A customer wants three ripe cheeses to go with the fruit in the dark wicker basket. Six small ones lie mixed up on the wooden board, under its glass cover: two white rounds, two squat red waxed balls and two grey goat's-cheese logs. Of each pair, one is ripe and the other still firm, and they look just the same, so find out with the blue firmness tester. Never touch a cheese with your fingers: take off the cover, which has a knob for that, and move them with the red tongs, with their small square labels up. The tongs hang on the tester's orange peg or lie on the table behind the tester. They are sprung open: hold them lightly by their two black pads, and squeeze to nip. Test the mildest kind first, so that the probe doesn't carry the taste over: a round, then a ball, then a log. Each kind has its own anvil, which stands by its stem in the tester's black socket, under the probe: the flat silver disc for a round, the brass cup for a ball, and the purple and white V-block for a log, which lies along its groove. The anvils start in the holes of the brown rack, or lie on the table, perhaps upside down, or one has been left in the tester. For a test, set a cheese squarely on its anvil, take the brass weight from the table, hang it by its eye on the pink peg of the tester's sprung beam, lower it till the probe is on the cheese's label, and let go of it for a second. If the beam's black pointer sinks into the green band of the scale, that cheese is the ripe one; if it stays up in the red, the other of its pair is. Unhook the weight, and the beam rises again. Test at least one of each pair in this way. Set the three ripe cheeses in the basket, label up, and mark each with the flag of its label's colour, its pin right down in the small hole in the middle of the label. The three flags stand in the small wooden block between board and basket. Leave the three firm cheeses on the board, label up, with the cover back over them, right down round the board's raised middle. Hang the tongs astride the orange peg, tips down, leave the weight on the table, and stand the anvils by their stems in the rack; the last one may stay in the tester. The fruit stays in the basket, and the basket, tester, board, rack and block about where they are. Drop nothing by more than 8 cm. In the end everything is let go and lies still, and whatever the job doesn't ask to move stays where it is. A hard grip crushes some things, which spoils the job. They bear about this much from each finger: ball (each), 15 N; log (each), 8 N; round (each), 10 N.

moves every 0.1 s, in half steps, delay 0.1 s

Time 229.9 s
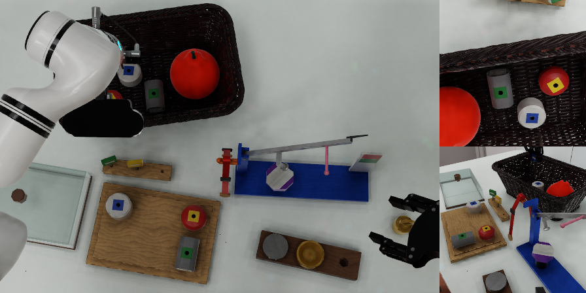C573 R556718286435564540552500585051e579636284 L461729352500592540400500501023e435658273

L502530522
L505516512
L505514506
L504520504
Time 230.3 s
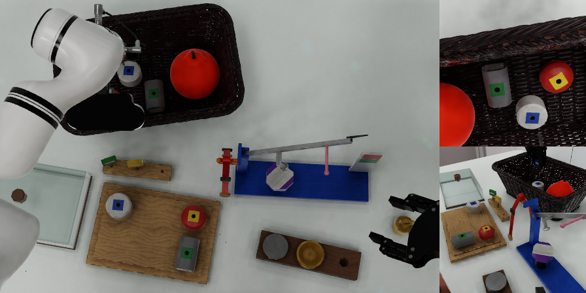C573 R556718286435564540552500585051e579636284 L461734356500591540400500501023e439657274

L502522502
L502518502
L502516502
L502514502
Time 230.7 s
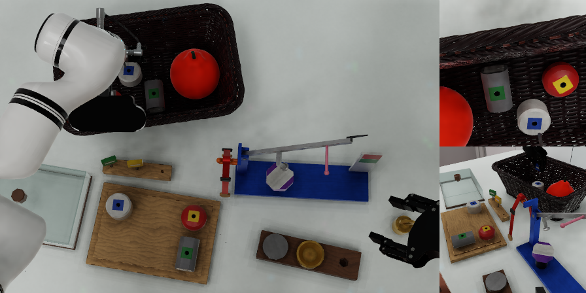C573 R556718286435564540552500585051e579636284 L461737357500592540400500501023e440657274

L502514502
L502514502
L502508502
hold
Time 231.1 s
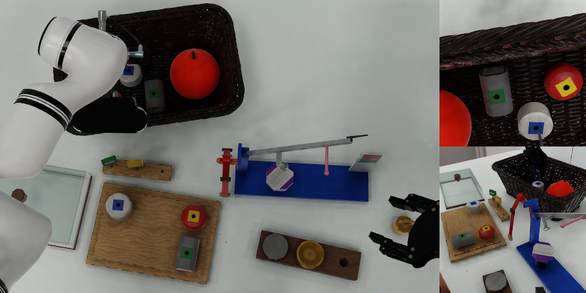C573 R556718286435564540552500585051e579636284 L461740357500592540400500501023e441657275

hold
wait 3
L504506498
L504508496
L502512496
